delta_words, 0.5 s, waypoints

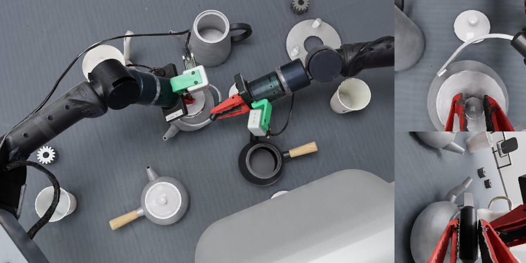R 42 804 191, -86 39 -33, -48 -83 27, 14. L -17 809 228, 54 83 15, 27 -1 -96, 17. Camera 919, 0 98 18, 100 0 0

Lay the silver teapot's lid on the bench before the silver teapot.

R right 0 tipaway 0 close 14 L left 6 up 5 near 3 tipaway 0 close 17
